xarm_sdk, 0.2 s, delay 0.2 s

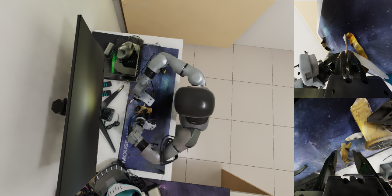R 268 -42 39, -7 8 -99, 47 88 4, 37. L 228 28 50, -14 -73 -67, 41 57 -71, 5. Camera 198 135 1058, 3 -18 -98, -99 -17 0
right.set_servo_cartesian([268.1, -42.1, 39.2, 177.7, -5.5, 151.9])
right.set_gripper_position(388)
left.set_servo_cartesian([227.9, 28.3, 50.0, -133.4, 12.8, 157.3])
left.set_gripper_position(52)

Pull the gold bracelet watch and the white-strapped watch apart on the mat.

right.set_servo_cartesian([267.6, -44.0, 32.4, 178.1, -5.1, 152.4])
right.set_gripper_position(0)
left.set_servo_cartesian([228.1, 28.5, 49.8, -133.4, 12.7, 157.4])
left.set_gripper_position(0)
